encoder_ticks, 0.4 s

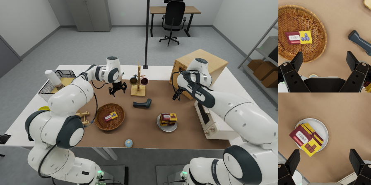R joints -5 -16 12 -121 12 108 -44, 477 -268 265, 3 16 -99, 76 -65 -8, 87. L joints -11 4 -11 -104 -2 105 -48, 532 198 221, -7 0 -100, 48 -88 -4, 87. Camera -81 17 964, 65 1 -76, 1 -100 -1
1997,1870,2181,673,2186,3282,1552,87,1922,2090,1925,865,2031,3238,1501,87

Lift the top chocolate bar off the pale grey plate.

2035,1817,2155,560,2243,3352,1365,87,1871,2168,1899,909,2060,3289,1336,87
